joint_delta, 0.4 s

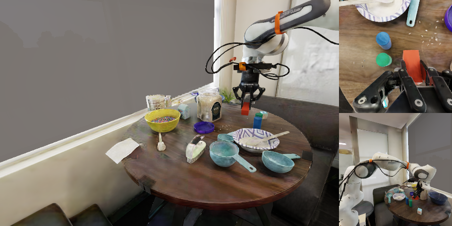R joints -41 21 23 -90 12 95 57, 577 -137 82, -12 41 -90, 97 23 -2, 29. Camera 302 599 374, 68 -63 -38, -70 -70 -9

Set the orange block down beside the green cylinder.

R478712502700575372465471
